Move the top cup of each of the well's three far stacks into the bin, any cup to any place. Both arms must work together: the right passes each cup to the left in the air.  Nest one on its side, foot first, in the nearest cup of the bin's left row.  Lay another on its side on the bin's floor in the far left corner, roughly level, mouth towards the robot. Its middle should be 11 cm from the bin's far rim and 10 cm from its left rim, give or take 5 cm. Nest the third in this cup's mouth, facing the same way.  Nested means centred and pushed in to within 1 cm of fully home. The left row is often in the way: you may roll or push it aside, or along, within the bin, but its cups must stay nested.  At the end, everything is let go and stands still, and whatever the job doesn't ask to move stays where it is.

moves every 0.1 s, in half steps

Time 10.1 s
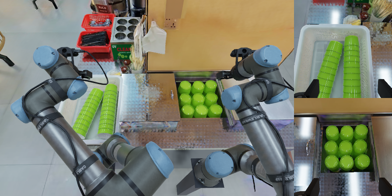C557 R606672393502589545600498500088 L419669390499588548600499504087

R503516512498506502460 L493516493496500500490
R508530521496510502460 L487534487494502501490
R517562544492522505460 L471572473486504502491
R522582556491528507460 L462596462482506502500
R530608575487538509466 L450622451476506503500
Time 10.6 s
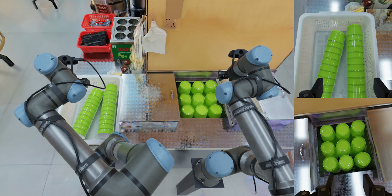C557 R609684401505591541599501486041 L414683385500592540600500501077

R533616581487540509475 L446630448474508501500
R536624587485542510486 L444638446472508501500
R533626585485542512500 L442640446472508501500
R534626587485542512500 L444640446472508503500
R534624587485542512500 L442640444472508503500
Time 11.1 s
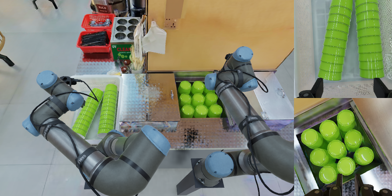C557 R616712420508596528589505455022 L401714372500598519600501495077

R534622587487542511500 L444640444474508503500
R534622587485544512500 L444640444474508501500
R534622587487544509500 L444640446472508501500
R534622589485544510500 L444640444472508501500
R534624587487542511500 L448630447474508503500
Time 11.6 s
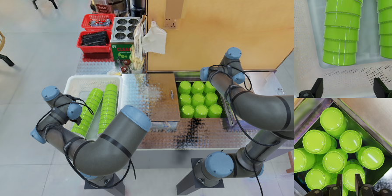C557 R623740440507599514568505427022 L388746360499600498599501488077

R534624589485542512500 L452618451476506501500
R534624587485542512500 L464588466482504502500
R534624587485542510500 L475564475488504499500
R533620577489536509500 L489530489
R532614567491530507500 L495512494
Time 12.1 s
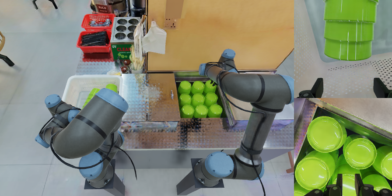C557 R631768459502600502542501409022 L382762353498599487599500484077

R528600549494518505500
R526592537496510502500
R521570522
R516554516
R507526507
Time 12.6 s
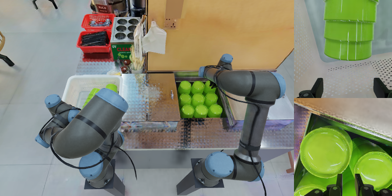C557 R635784466500600500536500407022 L382762353498599487599500485077

R504512504
hold
hold
hold
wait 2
R510504503 L502518500
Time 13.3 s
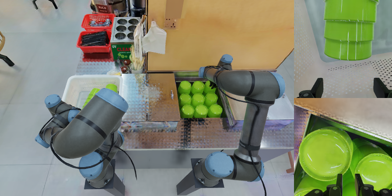C557 R636785466500600500536500407022 L382762353498599487599500485077

R521508506 L504536498
R531512507 L506566497498498500500
R533514506 L506580495
R529514507 L506578497
R525516505 L504562498
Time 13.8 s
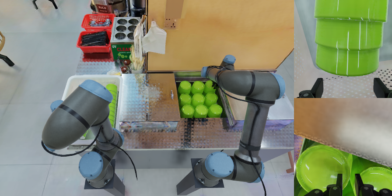C557 R642788468500600500536500407022 L383776353498599486599500485077

R514516502 L500550500
R508516501 L500550500
R500512502 L501536508506500499500
R500512500 L502522514512500499500
R500506500 L502508522518502498500
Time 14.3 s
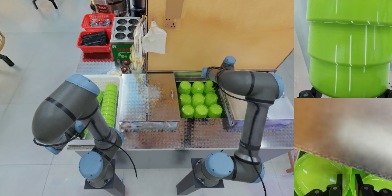C557 R644791468500600500536500407022 L383784354498599489599500485077

L502506522518504498500
L505502528516504498500
L505500530510504497500
L505500526506504497500
L502500520
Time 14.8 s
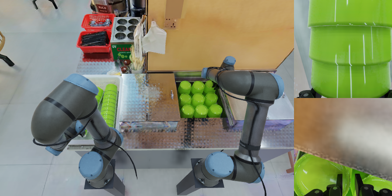C557 R644791468500600500536500407022 L384784359500600499598500482077

L502476504
L504450496
L505404493
L506380499
L503360512502510502500
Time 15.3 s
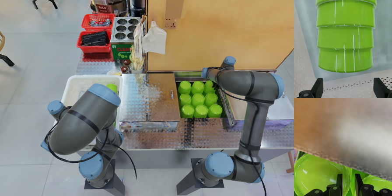C557 R644791468500600500536500407022 L385767359501600500598499482077

L502362520500518502500
L493408547500550502500
L483454568500574500500
L477494581500594498500
L475496583500592500500
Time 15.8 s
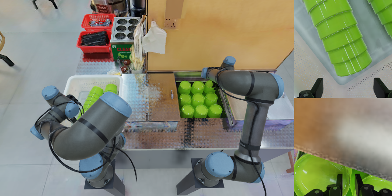C557 R644791468500600500536500407022 L382752371500600500578500438077

L475500581500592500500
L475500583500592500500
L475500583500592500500
L477500583500592500500
L476500579500588500500
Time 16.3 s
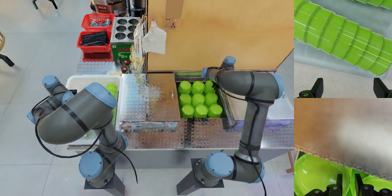C557 R644791468500600500536500407022 L377752390500600500517500401077

L478500575500584500500
L484500556500562500500
L490500537500542500500
L496502517500518500500
L499502508500508500500
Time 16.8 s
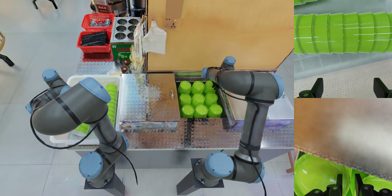C557 R644791468500600500536500407022 L374752399499600500479500402077

hold
hold
hold
R500500500500500500478 L502516502500500498510
R500500500500500500478 L500532502500500498510
R500500500500500500479 L500568502500500500509
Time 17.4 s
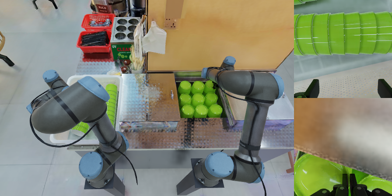C557 R644791468500600500536500407005 L374755400500600500479500402087

R500500500500500500494 L500594500
R500484500 L502602498
R500470500 L502592500
R500446502 L502576500
R500432504 L502566500
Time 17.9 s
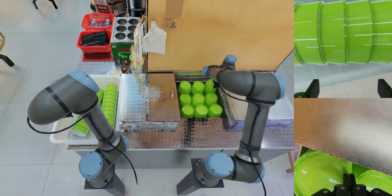C557 R643786468500600499536499407004 L374775400500600500479500402087

R500410504 L504556498
R500398504 L506554497
R500410504 L517540490500494498500
R500432504 L525524487500490498500
R500466502 L532510482500486500500
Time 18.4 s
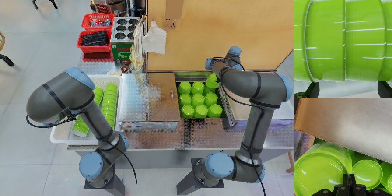C557 R643769468500600499536499407004 L376784398500600500483500402087

R500482504 L532506484500486500500
R500494504 L534504482500484500500
R500494504 L532500484502482500500
R500496502 L530498485502482500500
R500496502 L529498485500484500500
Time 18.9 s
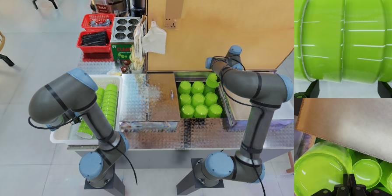C557 R643768468500600500536500407004 L384785394500600500496500400087

R500496502 L523498489500488500500
R500496502 L519500490500490500500
R500496502 L508484495500494500500
R500496502 L502468498
R500496502 L492426501
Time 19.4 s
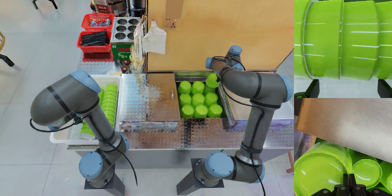C557 R643768468500600500536500407004 L386781393501600499501499400087

R500496502 L486398502
L491384487500482502500
L499396472500464502500
L517438450500438502500
L527476437500424500500
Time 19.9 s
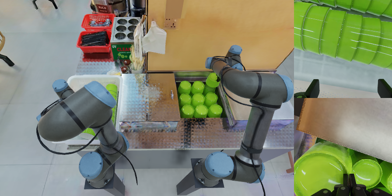C557 R644767468500600500536500407004 L387761387500600500527500404087

L534502428500412500500
L534502428500412500500
L535502430500412502500
L535502430498414500500
L535500430498414500500
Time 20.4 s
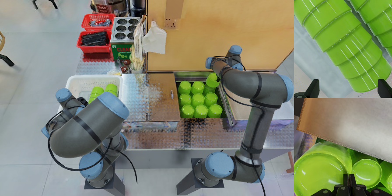C557 R644767468500600500536500407004 L395762371500600499582499443087

L534500428498414500500
L533502432500418502500
L529502438500422502500
L523502455500444500500
L517500470500462500500
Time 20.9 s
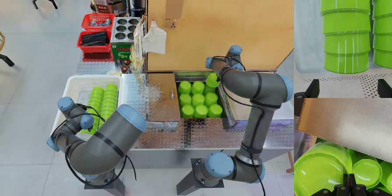C557 R644767468500600500536500407004 L401762358500600499600500496087

L506502485500484500500
L503500494500492500500
hold
hold
hold
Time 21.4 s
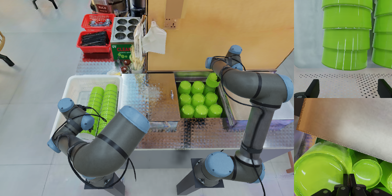C557 R644767468500600500536500407004 L402762356500600499600500502087

hold
R500484498 L497516494496502500490
R500466496 L495530490492506501490
R497420488 L494558481484510500492
R492388481500500502496 L493574475478514500500
R458370468499500510496 L496574478484510500500
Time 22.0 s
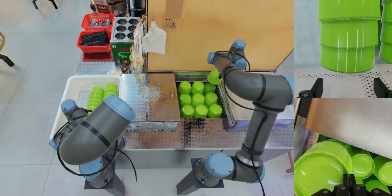C557 R642752465499600500536500407004 L400772353499599489600500496078

R427376460500500516496 L499560488492506501500
R384410452499500524496 L502548496
R366438448499500528496 L502548498
R349466446500500534496 L502538502502500500500
R347472446500500534496 L501530506506500499500
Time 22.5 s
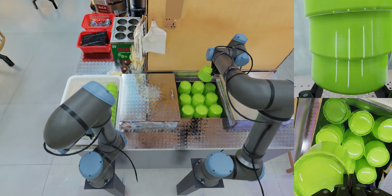C557 R616735455478598500535507407004 L400783353499599488600500494078

R345476447500500534496 L501516512512498499500
R345476447500500532496 L502510516514498498500
R347474444500500532496 L504502522516496498500
R347476446500500532496 L507502525514496498500
R347474446498500534496 L507502527510494499500
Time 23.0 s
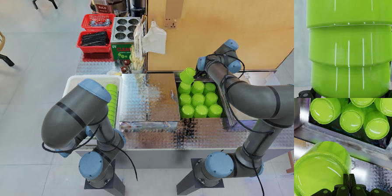C557 R581729442454589499532516406004 L401784357500600498600500497078

R345474447498500534496 L507502529506494499500
R345474445500500534496 L507500531
R345474445500500532496 L505500532500496500500
R347474444500500532496 L505500528
R347474446498498534496 L505500524500496500500
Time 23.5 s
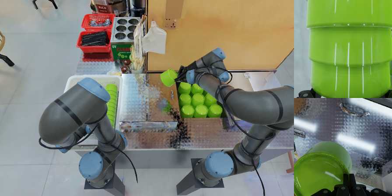C557 R546722430432573499526523406004 L402784364500600500600500500078

R347476444500498534496 L504500516
R347476444500500534496 L504500514
R349478444498500532496 L503500506
R349478444498500532496 L500500504
R362480449497498530496
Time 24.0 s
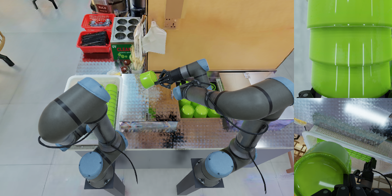C557 R512716418415552499519530407004 L402784366500600500600500501078

R374484453497500526496
R406488466498500520497
R426492472498500514497
R464500486499500508497
R483504494
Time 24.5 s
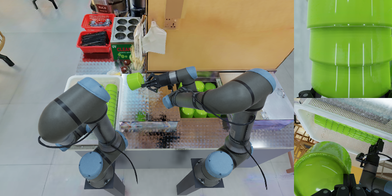C557 R494713412409540499515531406004 L402784366500600500600500501078

R500504500
R500504500
R500504500
R500504500
R500504500
R500504500
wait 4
L502484496500500500509
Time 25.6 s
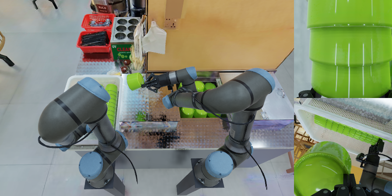C557 R494713412409540499515531406004 L403784365500600500600500501078

L501470490500500500509
L499424492500500500508
L498392496
L501356506500502502500
L507350507500504502500
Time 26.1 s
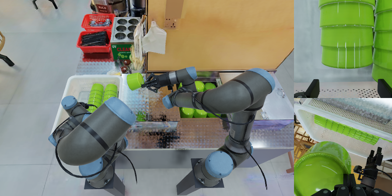C557 R494713412409540499515531406004 L403764364501600500600499500087

L525350523502516500500
L542356536502528500500
L569376559504546498500
L584390569504554498500
L597408580506562495500
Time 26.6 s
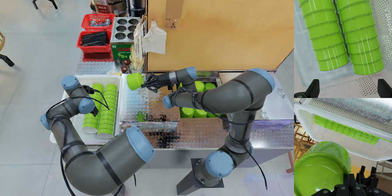C557 R494713412409540499515531406004 L416735375502600502596498471087

L602412583506564495500
L604418585506566495500
L604418585504566496500
L604420583504566496500
L604420585504566496500
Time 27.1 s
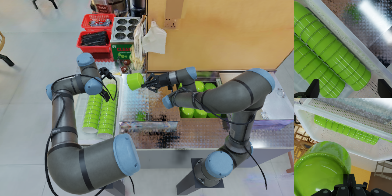C557 R494713412409540499515531406004 L437718393507600503572497431087

L606418583506566495500
L606418583506566495500
L606418583506566495500
L604420585504566496500
L607436579504562496500
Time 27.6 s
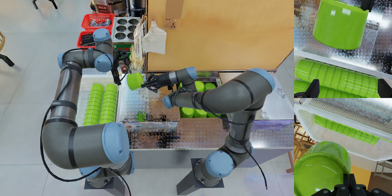C557 R494713412409540499515531406004 L463698414512599501523499403087

L612454570504556496500
L606502545504536498500
L597534526502520500500
L569550506
L549538503
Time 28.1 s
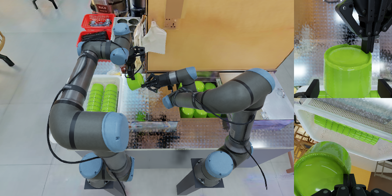C557 R494713412409540499515531406004 L484700422514599500501500400087

L520520498
L510508499
hold
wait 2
L506512499
L510524499502502498500
